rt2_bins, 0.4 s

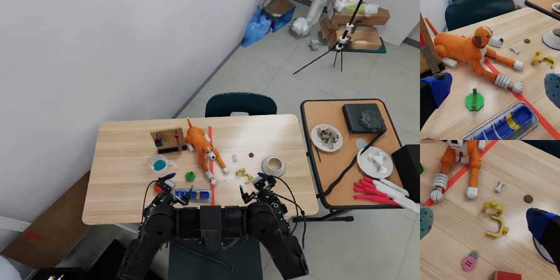R 226 -177 186, 78 42 -45, 52 -85 11, 94. L 221 123 220, 78 -57 -26, -58 -81 4, 94. Camera -122 -6 1276, 46 1 -89, -2 -100 -1

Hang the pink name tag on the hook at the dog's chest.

0 125 127 121 124 143 120 119 128 128 128 128 128 128 0
